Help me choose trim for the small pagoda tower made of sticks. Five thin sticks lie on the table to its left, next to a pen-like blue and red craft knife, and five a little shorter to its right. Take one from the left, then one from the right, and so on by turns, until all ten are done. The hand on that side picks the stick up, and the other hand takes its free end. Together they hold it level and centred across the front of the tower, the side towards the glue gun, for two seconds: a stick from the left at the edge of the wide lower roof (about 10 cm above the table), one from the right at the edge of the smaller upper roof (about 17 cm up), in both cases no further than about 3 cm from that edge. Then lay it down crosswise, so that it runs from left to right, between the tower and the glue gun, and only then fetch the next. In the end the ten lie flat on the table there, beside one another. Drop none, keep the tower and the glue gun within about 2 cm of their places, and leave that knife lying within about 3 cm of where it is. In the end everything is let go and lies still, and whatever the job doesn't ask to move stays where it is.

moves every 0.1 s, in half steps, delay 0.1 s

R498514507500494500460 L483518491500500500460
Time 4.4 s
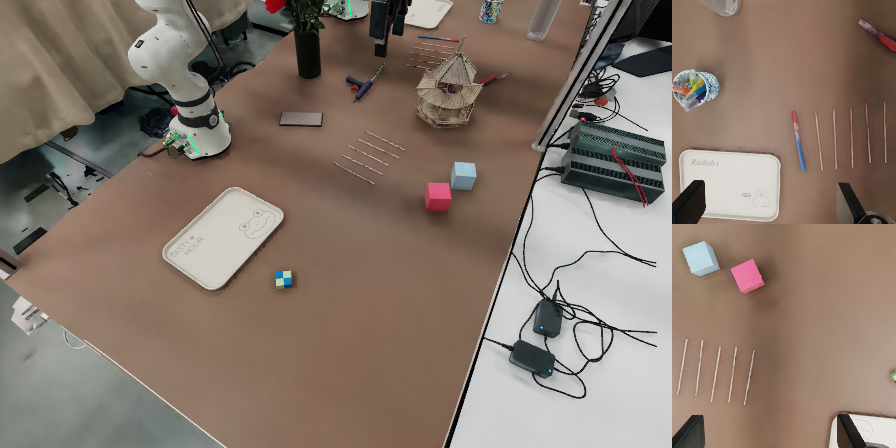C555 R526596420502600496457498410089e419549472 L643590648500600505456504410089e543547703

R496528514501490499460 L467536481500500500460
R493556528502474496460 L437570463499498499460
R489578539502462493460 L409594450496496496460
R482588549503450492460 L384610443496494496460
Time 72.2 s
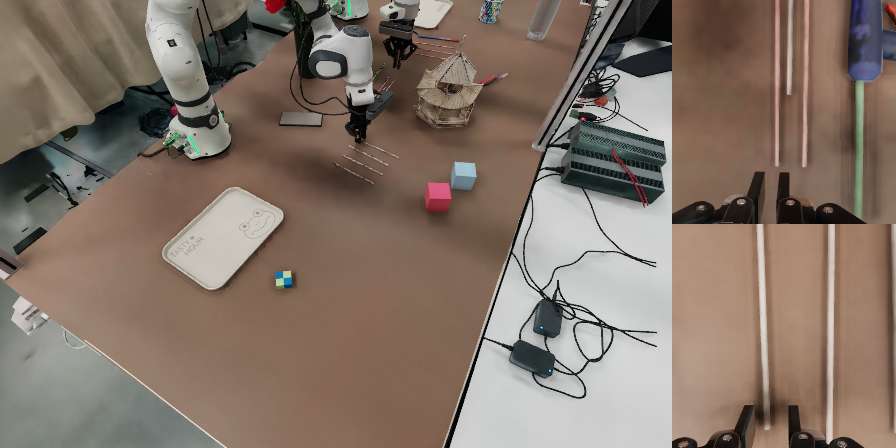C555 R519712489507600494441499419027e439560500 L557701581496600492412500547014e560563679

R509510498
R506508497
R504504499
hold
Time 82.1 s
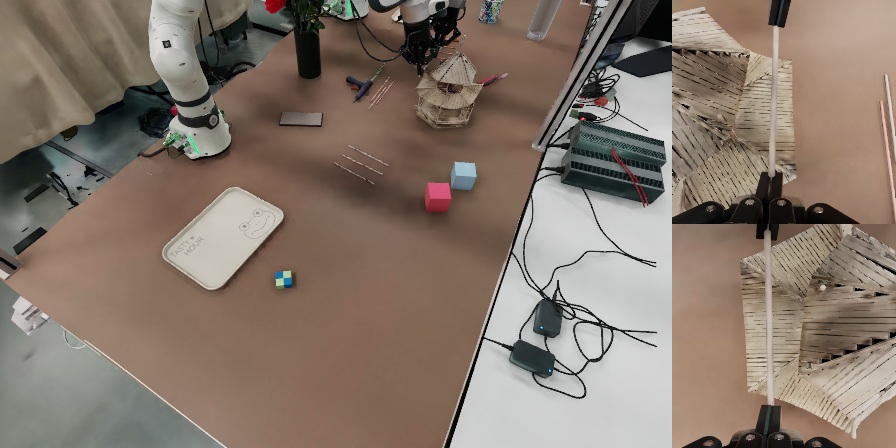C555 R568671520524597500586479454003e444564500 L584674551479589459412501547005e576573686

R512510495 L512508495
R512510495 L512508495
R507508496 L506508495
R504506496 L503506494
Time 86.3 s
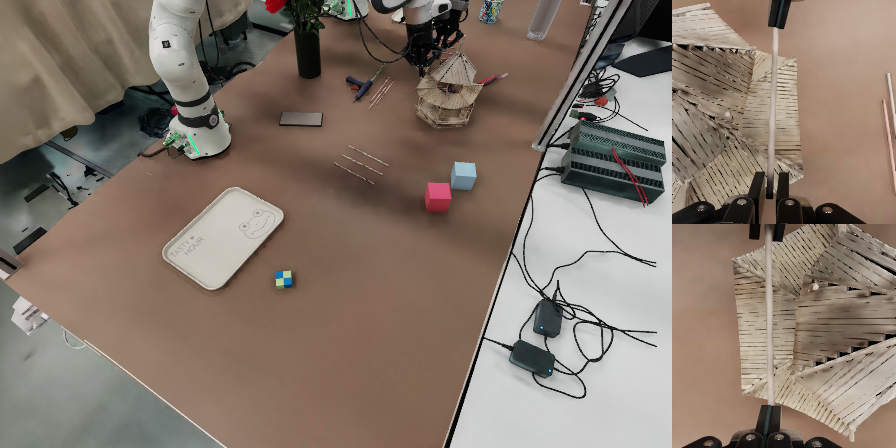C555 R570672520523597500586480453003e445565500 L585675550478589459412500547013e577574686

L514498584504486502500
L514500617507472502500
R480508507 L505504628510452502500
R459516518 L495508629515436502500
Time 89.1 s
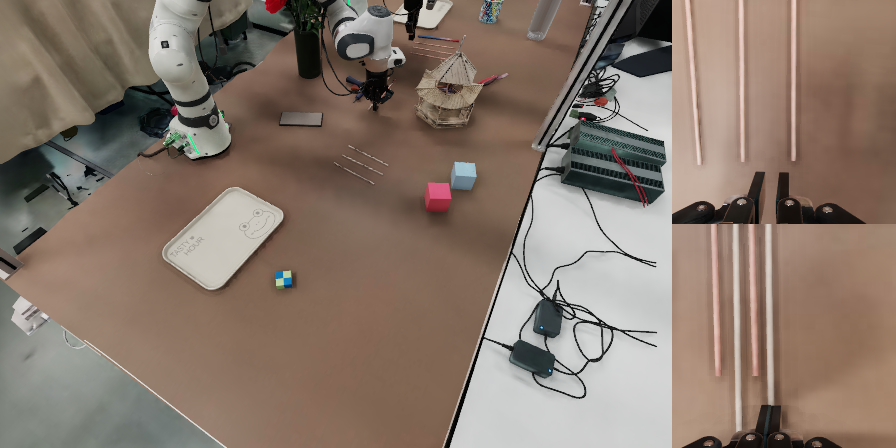C555 R535714532505599510588500452003e449569502 L578701633510600500463503407013e536546698

L492504473493500501500
L491504475493500501500
R496498498 L493504480
R496498498 L495502486
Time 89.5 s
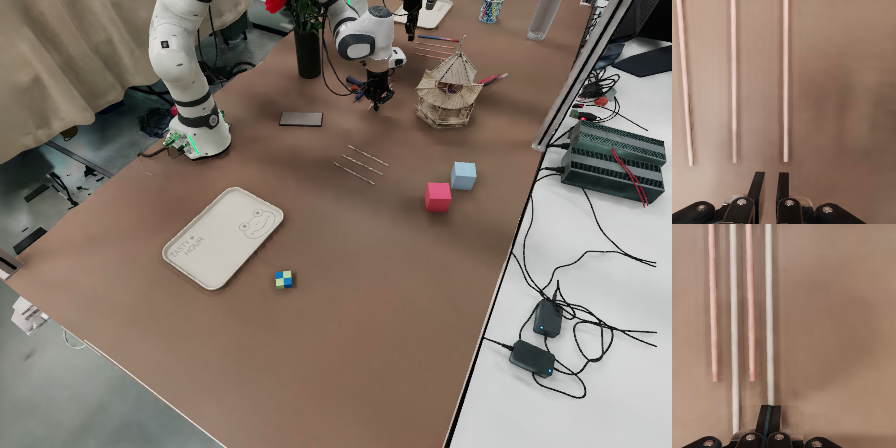C555 R535714533505599510588500452003e449570502 L577701631510599497463501407013e537546697

R496498498 L499500490
R496498498 L503500494
R496498498 L504498496
R496498498 L503498497
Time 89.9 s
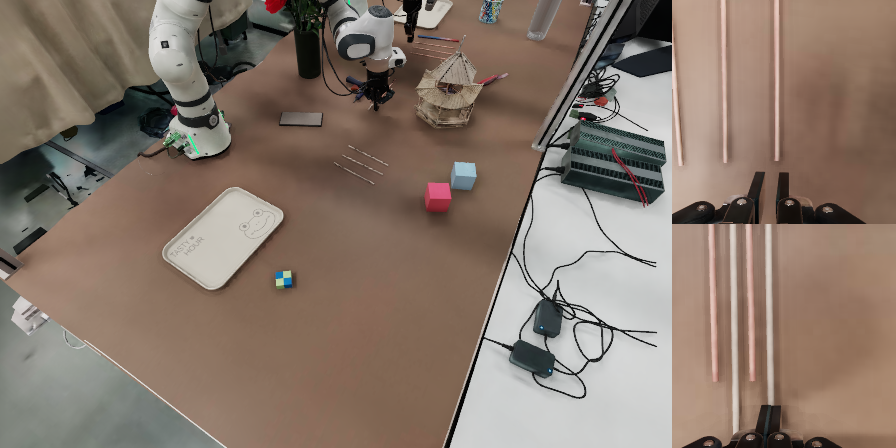C555 R535714533505599510588500452003e449570502 L576701630509600496463500407013e538547697

R496498498
R496498498
R496498498
R496498498
R496498498
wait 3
R499498499500500500514 L509514498501500501513
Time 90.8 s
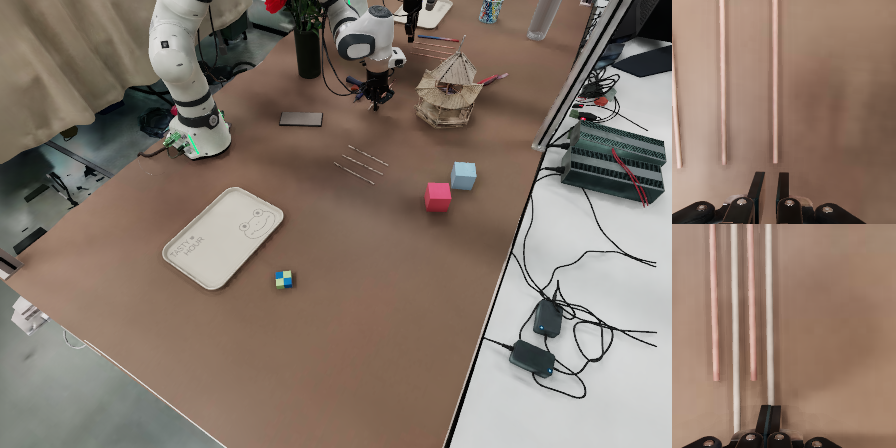C555 R535714533505599510588500452003e449570502 L577701629509599496463500407013e539547697

R499498499500500500510 L520528493501500501513
R497478497500500500510 L523544490501500501511
R496458496500502500507 L523558487
R492436488 L514558485
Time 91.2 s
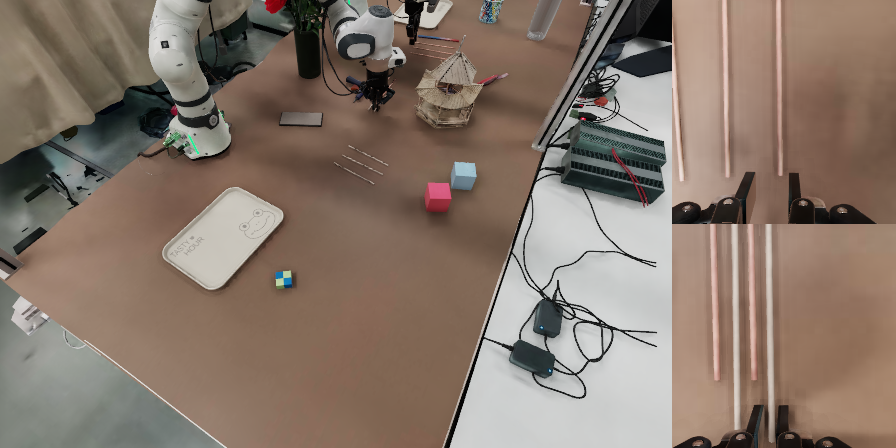C555 R535712533505599510588501452013e448568501 L580705630511599497462502408027e544549696

R488424481 L505554485
R487434477 L502540485
R484450477 L501530486
R487472482 L499518487
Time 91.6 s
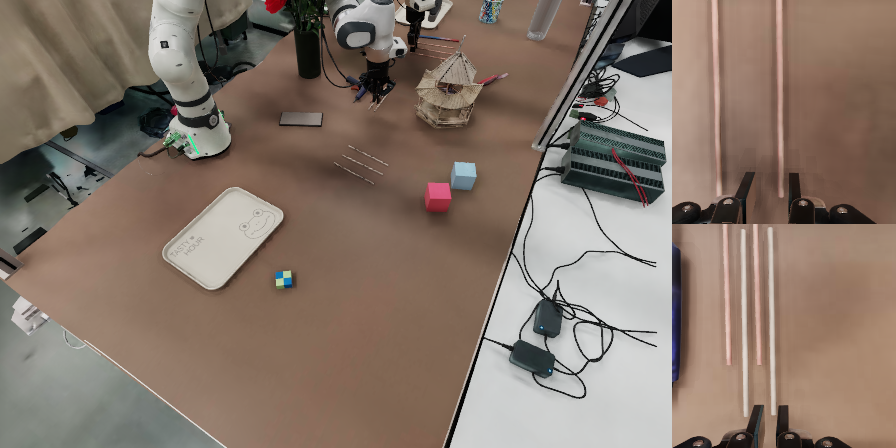C555 R534702530505599510588501452013e444564499 L581712629509600498462502407027e552553693

R491490490 L501510489
R495500494 L499506490
R499502496 L500504492
R502502496 L500504492
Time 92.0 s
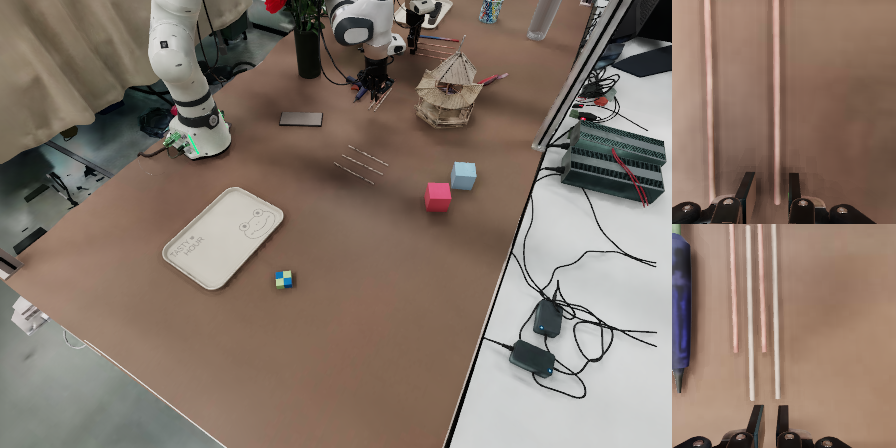C555 R533701529504599510587501451013e442562498 L581713629509600498462502407027e554554691

R503500497 L499504493
R504500496 L499502493
R504500496 L499502493
R504500499 L499500493
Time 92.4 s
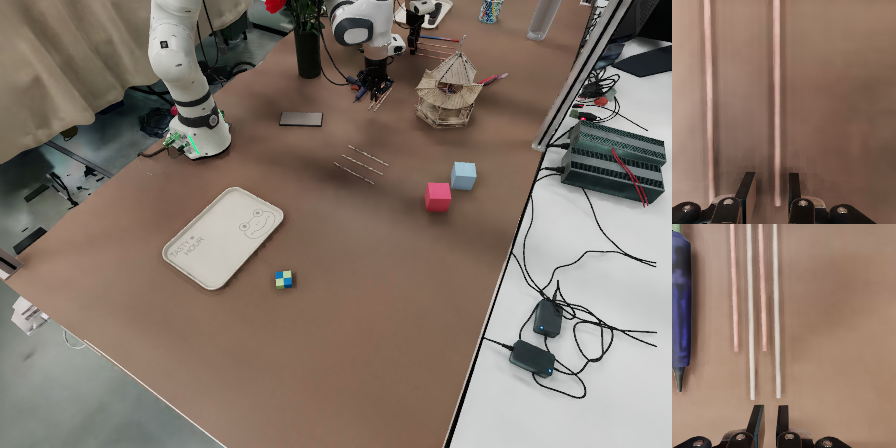C555 R533701529504599510587501451013e442562498 L581713629509600498462502407027e554554691

R504500499 L499502493
L499502496
hold
hold
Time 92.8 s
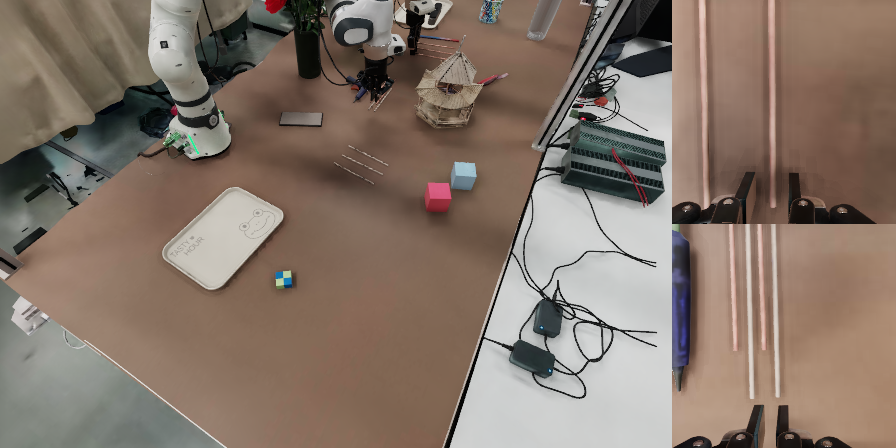C555 R533701529504599510587501451013e442562498 L581714628509600497462500407027e555554691

hold
hold
hold
hold
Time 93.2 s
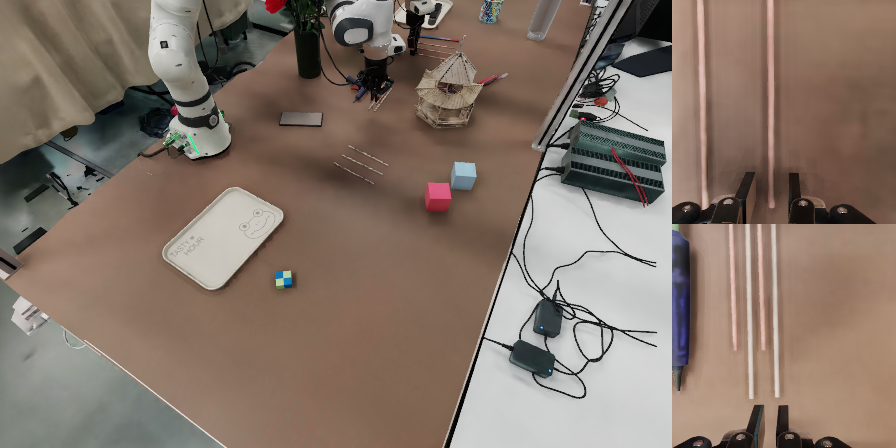C555 R533701529505599510588501452013e442562498 L581714628509600497462500407027e555554691

hold
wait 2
R499498499501500499513 L500498500500500500473
R499494496501500499513 L500500500500500500473
R499488493503500497511 L500500500500500500477
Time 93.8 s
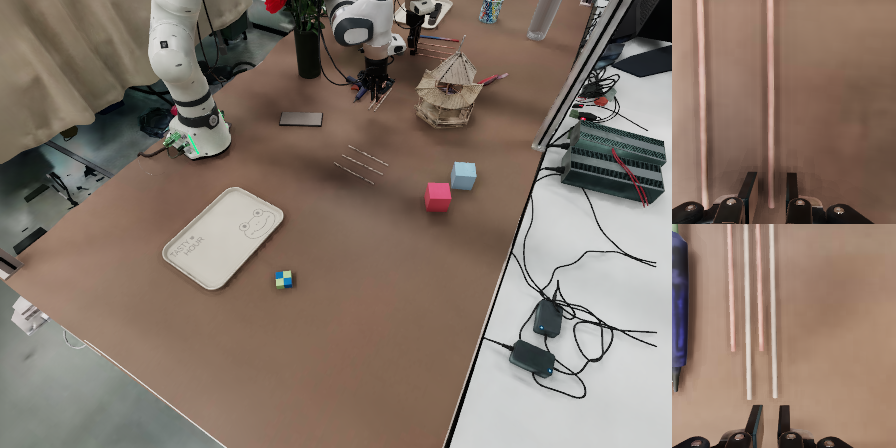C555 R534701529506599510588500452024e441562498 L581714628509600497462500407014e555554691

R498484491 L500500500500500500486
R496478490507500496500 L500478494500502500495
R498474491510500496500 L499456487500504500500
R499470493514500495500 L499436472502528496500
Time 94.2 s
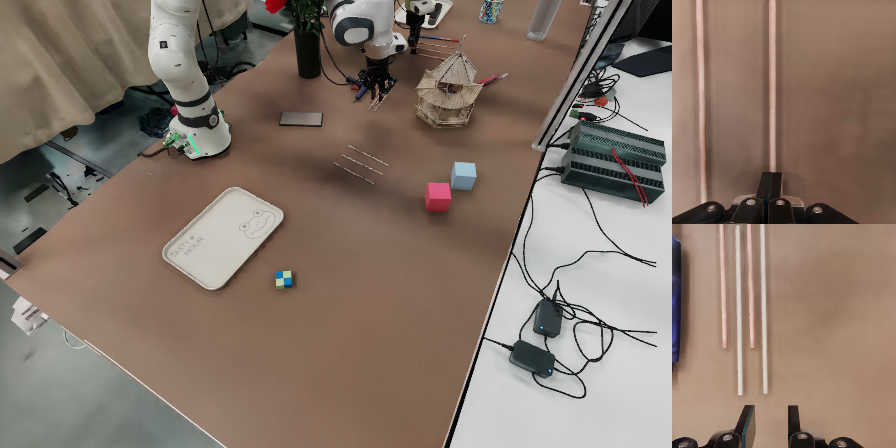C555 R535698527508599511588499452026e441561497 L580713626508600496463499407003e554554691

R502468493516500494500 L500424467505550490500
R507468493520500493500 L502428466509566486497
R510466493522500491500 L502436466511572485497
R514468495522500491500 L502448466511576485497
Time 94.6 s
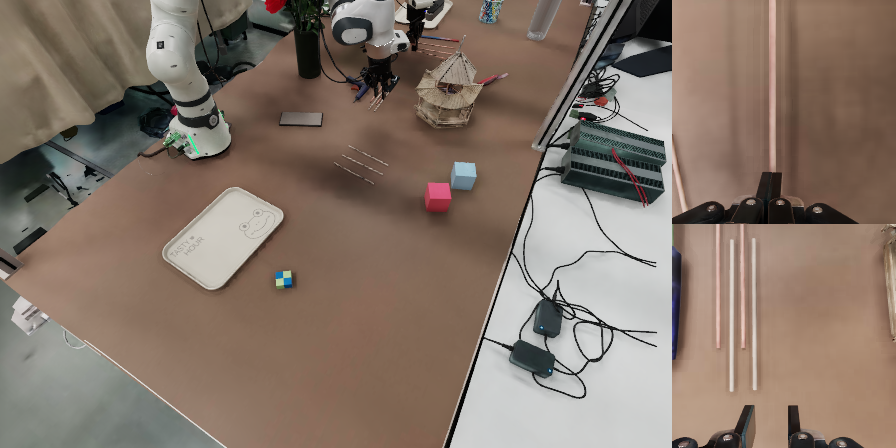C555 R538694524512598519588499452026e439559493 L580703617511599492438500421003e550551693

R517468495523500490500 L503458468511578488497
R520468498523500490500 L503466468511578488497
R521470500523500490500 L503472468511578488497
R524470500523500490500 L503474465511580488497
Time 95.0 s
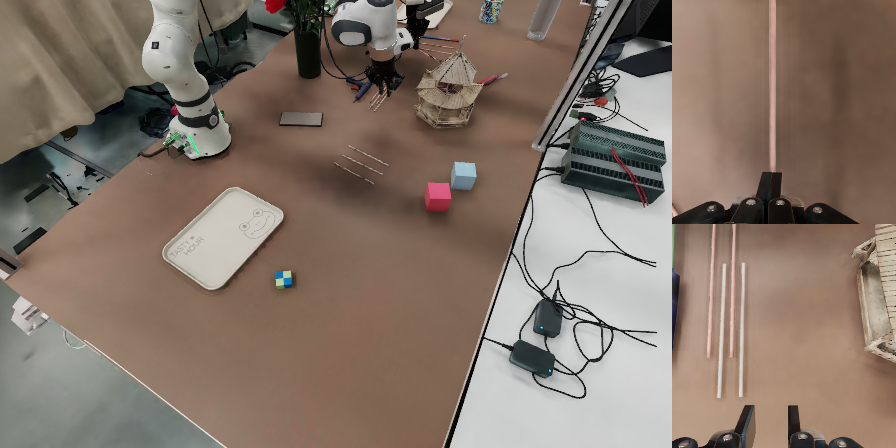C555 R542689522517594529588499452026e438558489 L579698610514598488413506451003e547550693

R527470503522500491500 L503478462511580488497
R530472503519500491500 L502482458511580488497
R532474506517500492500 L501486456511580488497
R531478510516500494500 L500490449512582489497
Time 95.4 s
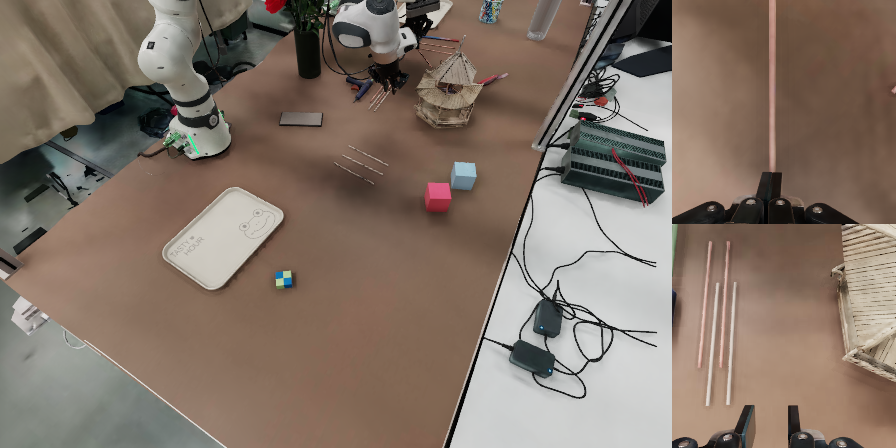C555 R545686520521591535588499452026e438558486 L579694603516598485402514485003e548551693

R529482511514500495500 L499492445510582491497
R526488514513500499500 L498490435510582491497
R526492514511500501500 L498490426510580491497
R525498518510500502500 L494488395509560495497
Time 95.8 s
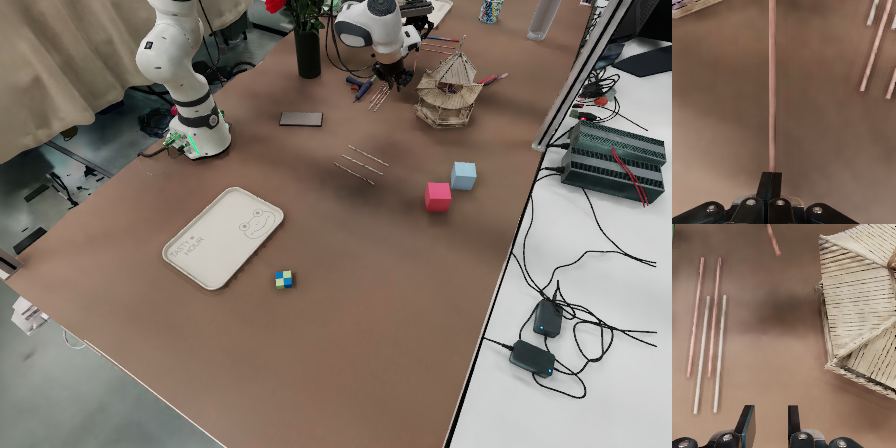C555 R549683519524589538588497452026e438558484 L578691592516597481407521530003e552554691

R523500520508500503500 L491486368509540498497
R522504521508498503500 L486490359506522500497
R520506519507498505500 L482496360507514502497
R517510519507498505500 L489504392507508502497
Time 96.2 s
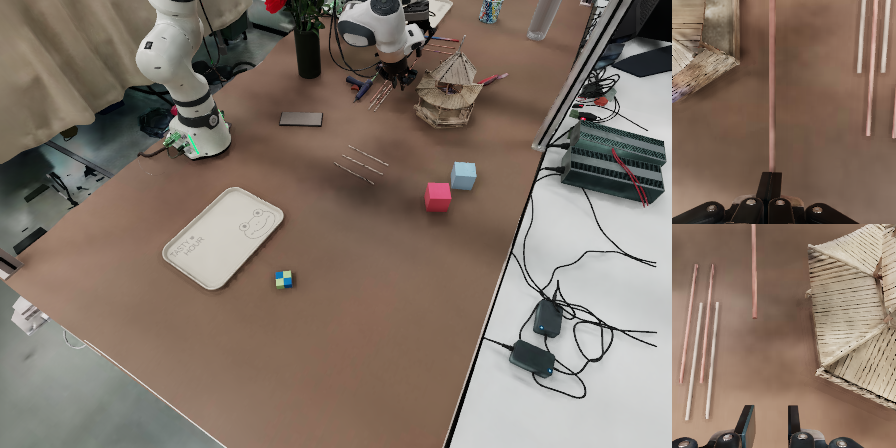C555 R552682519525589539587497452026e439559484 L576688576515597479413523543003e558559686

R515512519507498505500 L497510416507504502497
R513528526507498505500 L504512445507502502497
R514540530505498506500 L508510464506502500497
R515546535506498503500 L510508481
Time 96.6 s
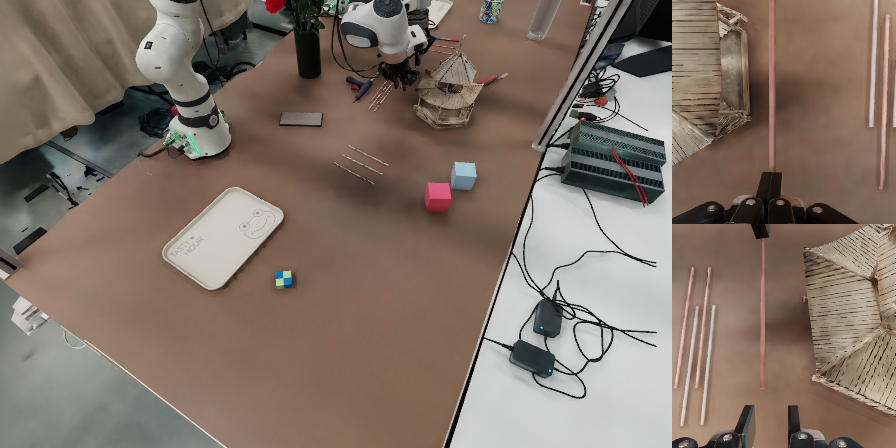C555 R553683520525589540587497452026e441560483 L574688562514597480413522545003e562565678

R518548535 L509504492
R520542531 L507502499506502500497
R520534528 L507500502507502499497
R517524522 L507500505507502499497
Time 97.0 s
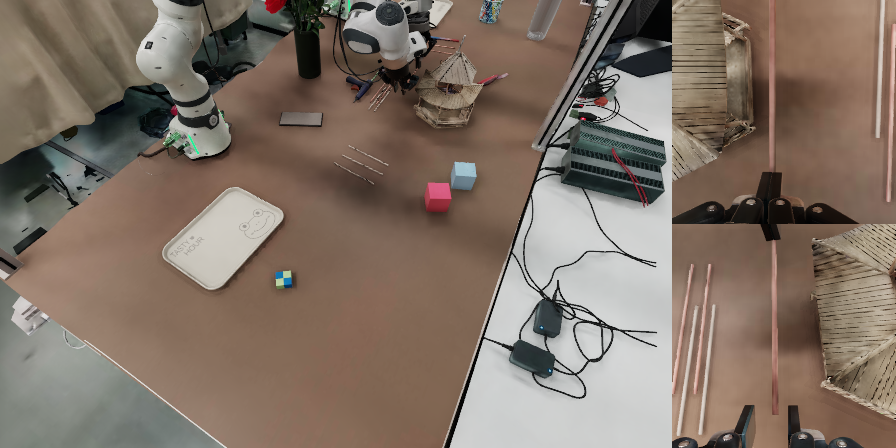C555 R554689523523588540588499452026e445563484 L574689560513597480413521545003e563567676

R515514519 L503500503
R512510516
R512506516
R511508515
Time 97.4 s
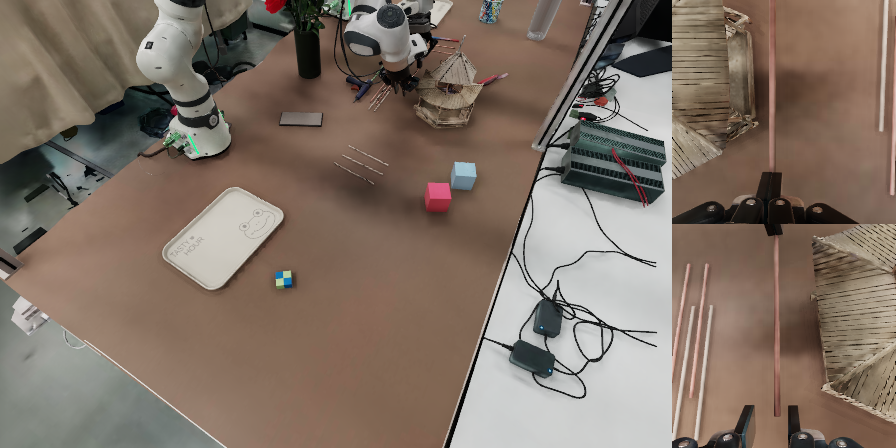C555 R555690523523588541588499452026e446564484 L575689561514597482414521546003e563567676

R511508515
R509508513
R507506510
R504504504
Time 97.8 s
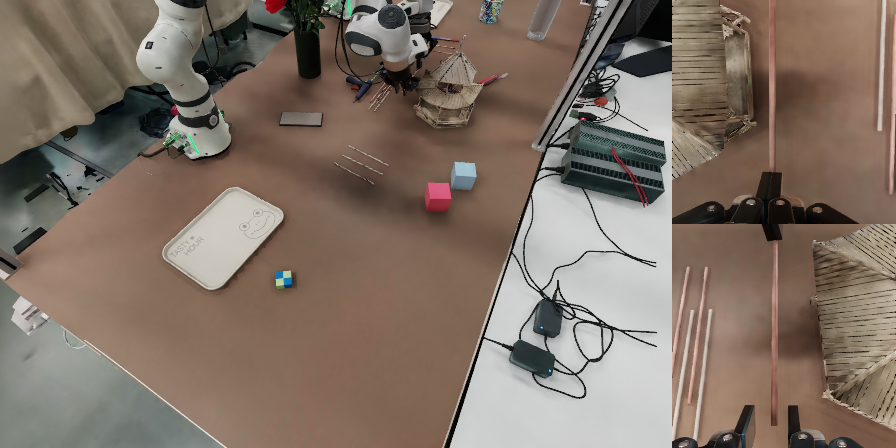C555 R556691525523588541588499453026e447565484 L575689561513597482414520547003e563567676

hold
hold
hold
hold
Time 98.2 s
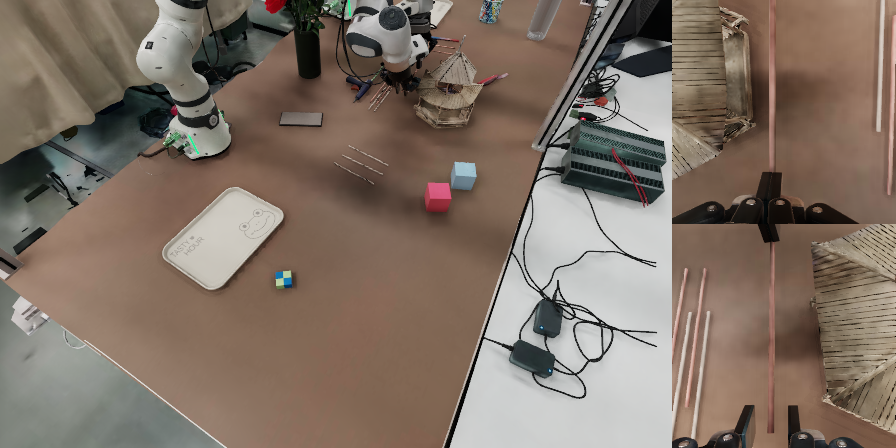C555 R556692525523588542588499452026e448566484 L575689561513597482414520547003e563567676

hold
hold
hold
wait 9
R499498499499500501473
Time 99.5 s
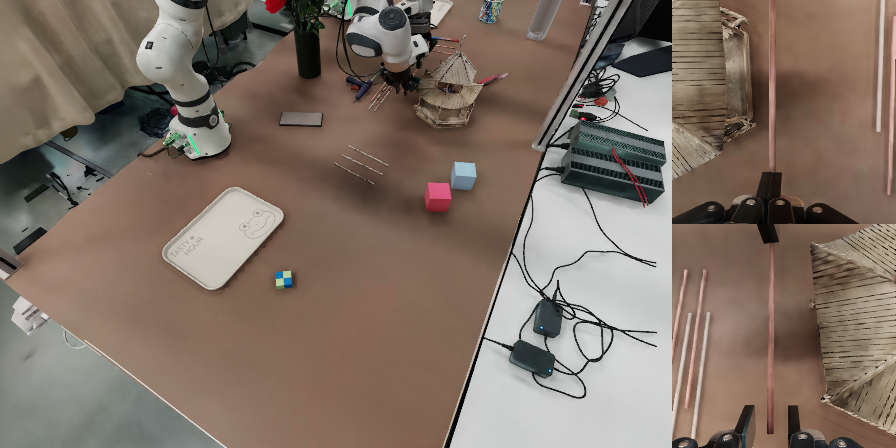C555 R556692525523588542588499452026e448566484 L575689561513597482414520546003e563567676

R499498499499500501474
R499498499499500501476
R499500499499500501486
R502500496500500503495 L504500499
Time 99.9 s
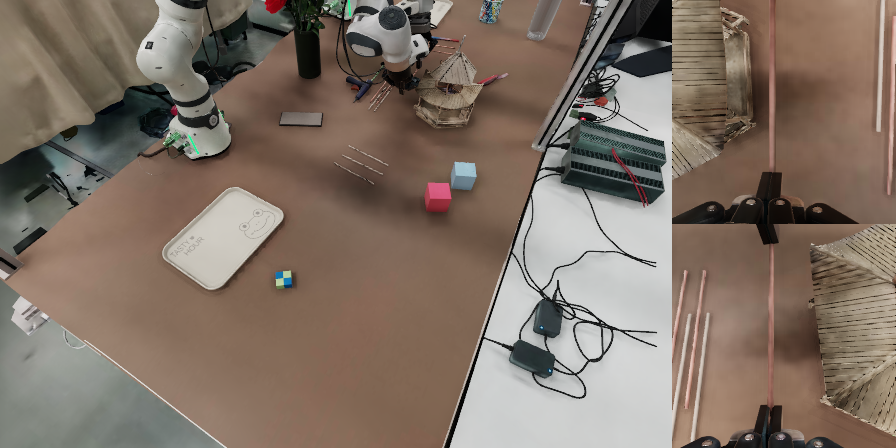C555 R556691525524588542588499452004e448566484 L575689561513597482414520546003e563567676

R507500493 L510500496
R515500489 L517500492
R522500486 L523500487
R522504486 L523504487
R521506487 L522506491
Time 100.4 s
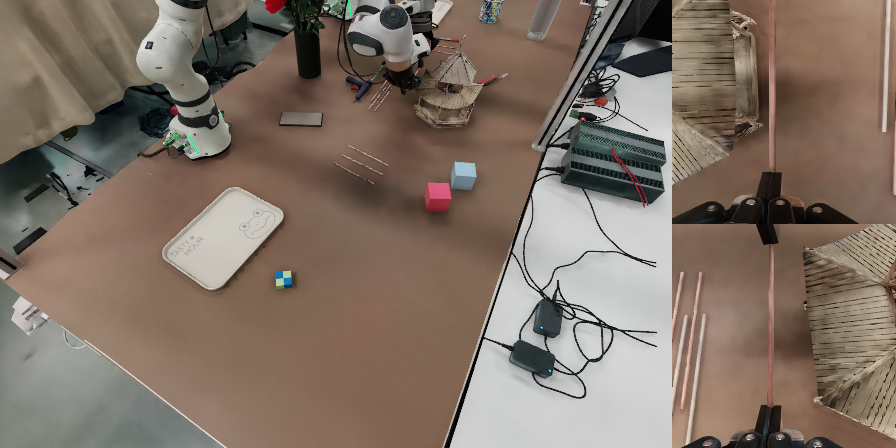C555 R558690524524588542588499452004e448566484 L577688559514597481414521546003e564568676

R515510492 L517510495
R510512496 L513512499
R509514498 L510512502
R508514500 L510512502
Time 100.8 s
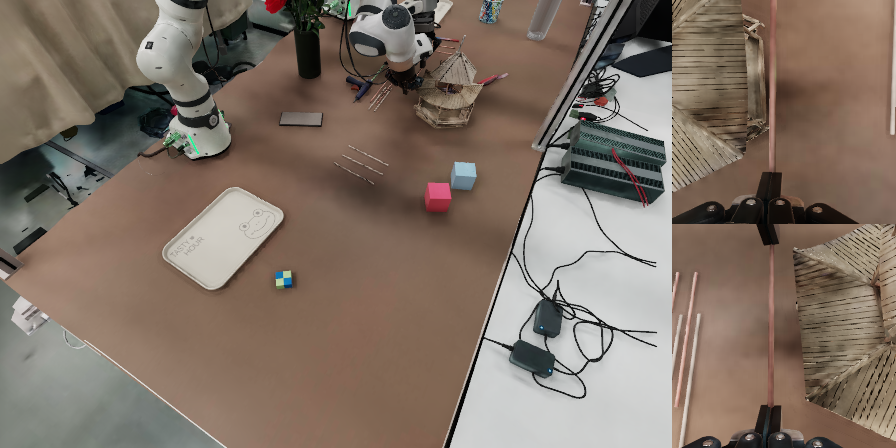C555 R559690523524588542588499452004e448566483 L577688558513597481414521546003e564568675

R508512500 L510510502
R507512499 L510510502
R504510499 L507506502
R501506499 L504504502
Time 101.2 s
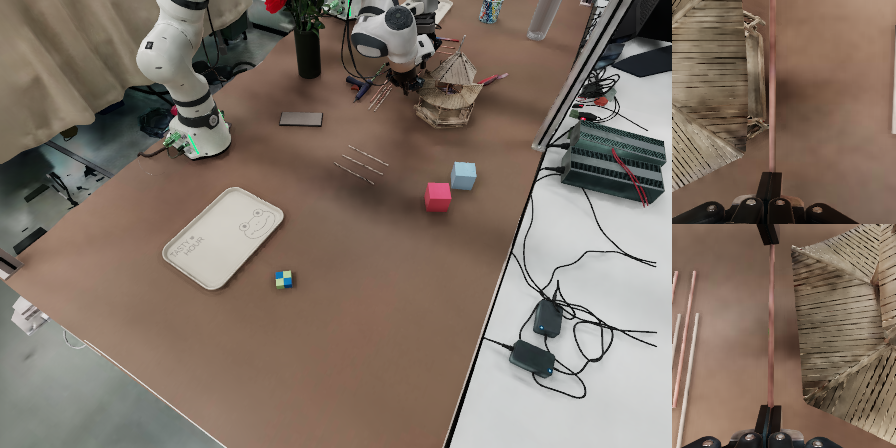C555 R560691523523588542588500452004e449567483 L578689559513597482414520546003e565569675

hold
hold
hold
hold
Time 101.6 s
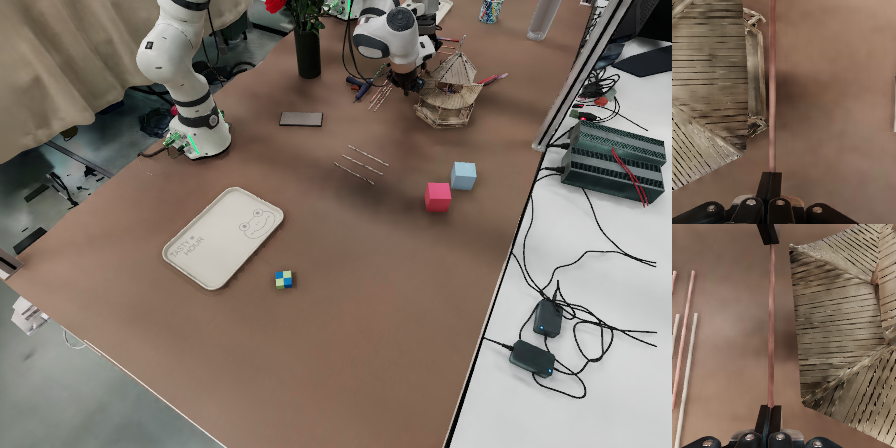C555 R560691523522588542588500452004e450568483 L579689559513598482414520547003e565570675

hold
hold
hold
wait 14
R500500500499500499514
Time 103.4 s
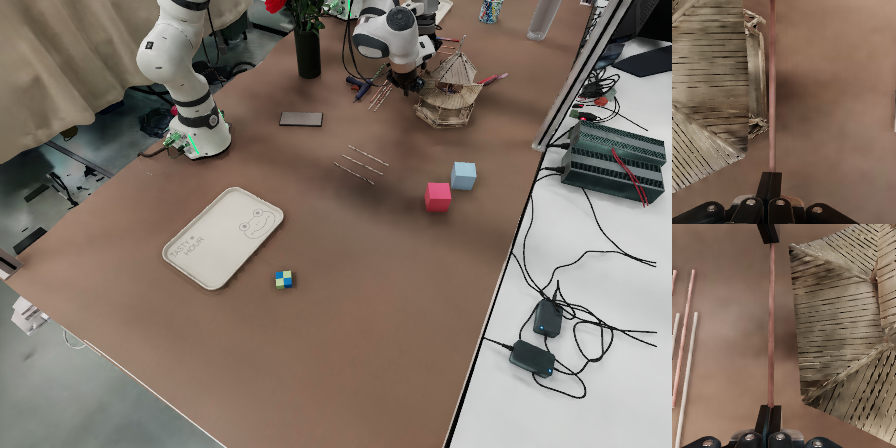C555 R560691523522588542588500452004e449568483 L578689558513597482414520547003e565569675

R500500500499500499509
R501500499499500499509
R504498504
R507496507 L495500494
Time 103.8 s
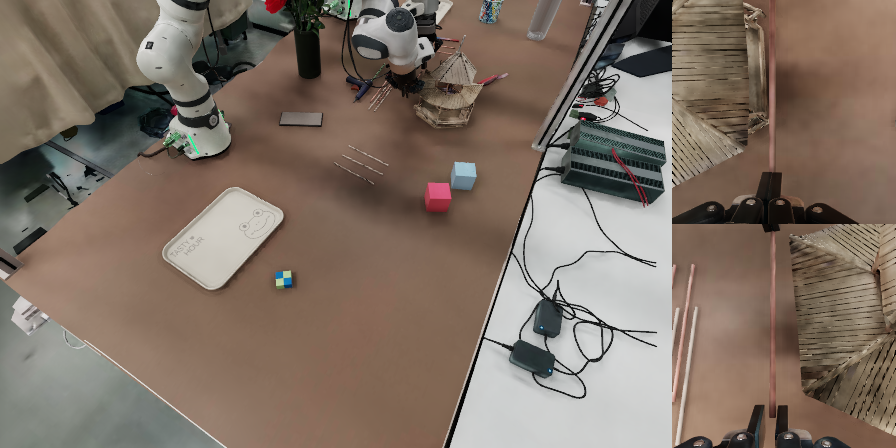C555 R559692522522588541588501452013e449567483 L579689559514598483414521547003e564569675

R505496509 L495500494
R504496507 L495500494
R504498504 L495500494
R503498503 L495500494
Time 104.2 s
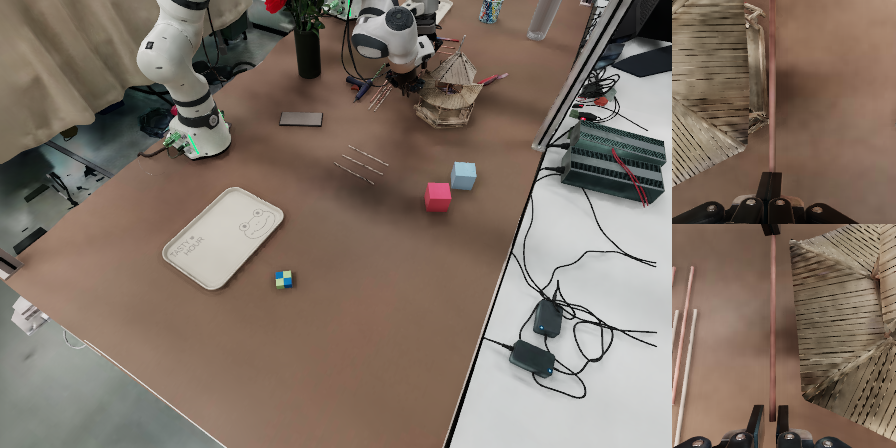C555 R560691523523588541588500452013e449567483 L579689559514598483414521547003e564569675

L495500494
R485496484 L495500494
R471494464 L497500494
R445490442501522504500 L499502496
R426488427501542510500 L499502496
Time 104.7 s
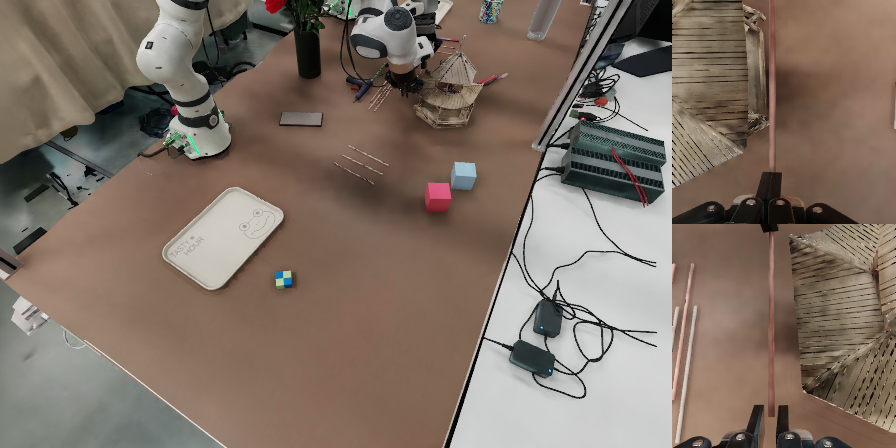C555 R558691519523589540587500450013e447565483 L579689559514597483414521547003e564569675

R417486429499560514500 L485506508
R414486437498570518500 L469512520
R418486448499576520500 L441532545505500512497
R423488453499580520500 L424550568509500519497
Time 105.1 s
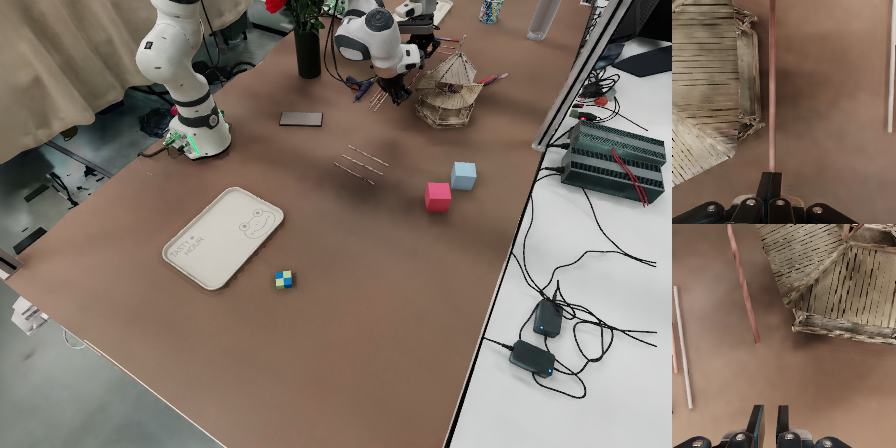C555 R547691509528591531566505425013e440559484 L575691561512598483413518546003e565569675

R427492458496580520500 L424568580513500526497
R430494458496580520500 L431584578514500530497
R434496460496578520500 L452584560510502523497
R435498461496578520500 L464580538505504517497
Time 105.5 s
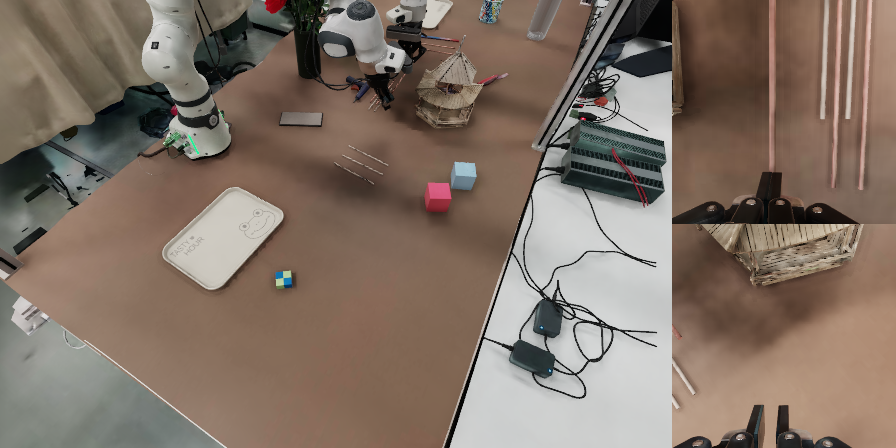C555 R539690503528594519534508406013e433555488 L565700571502599490411506546003e566569676

R436500458496580520500 L477566516499504511497
R436502458498580518500 L488554505498504507497
R433504461498580518500 L497540500
R428506459499580520500 L502532496
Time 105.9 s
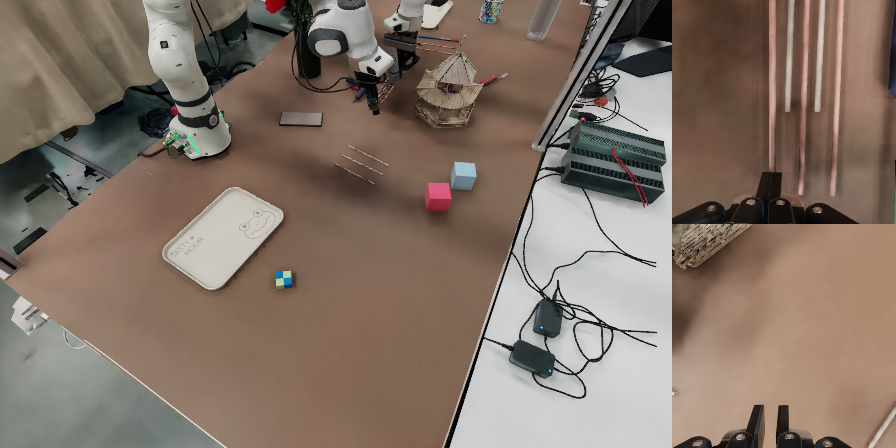C555 R529691497524597504488507401013e428552491 L560710575494599492411499545003e570573675

R422508458499580523500 L503524494497506497497
R417510453499578523500 L505520493499506496497
R412520450499566520500 L505516493499504496497
R408528448499552517500 L506516492
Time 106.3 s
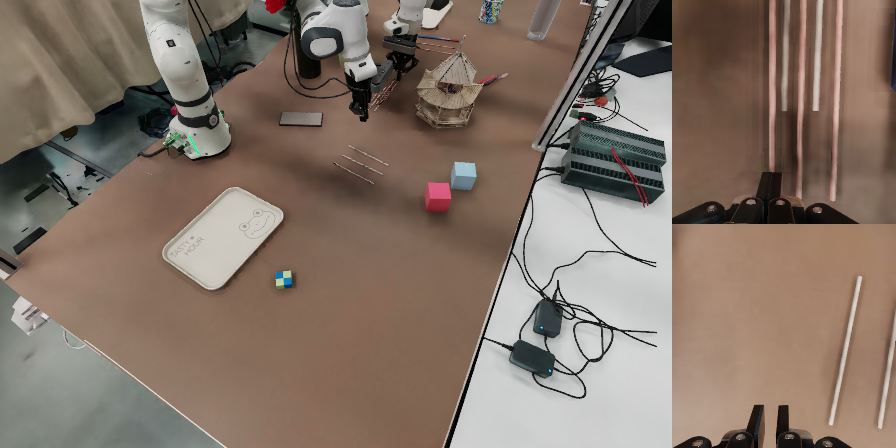C555 R518694490515599496450504413013e424550492 L560712576494599492411498546003e570575675

R422534458498532513500 L506514492
R438536467500516508500 L508512490
R464528481500508503500 L508512490
R482524489 L508510490
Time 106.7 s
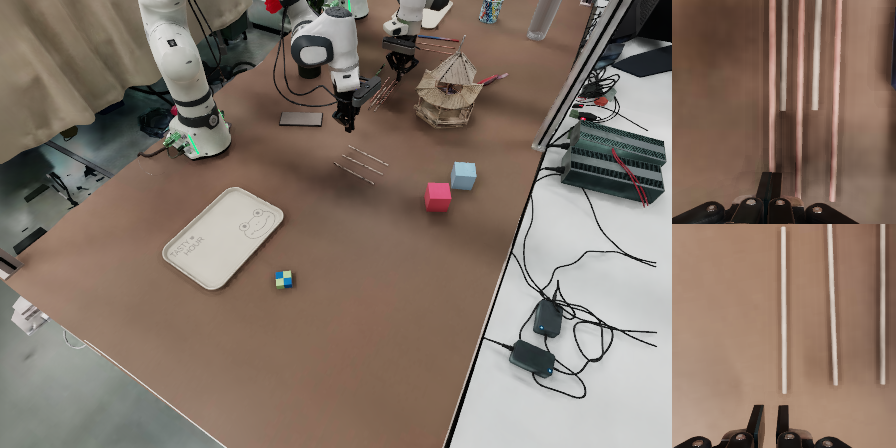C555 R508699485509599493440500420013e423549491 L560712576494600492411499546003e570575674

R495516491 L505510490
R502510490 L503506492
R506508492 L502504493
R508506490 L502502496
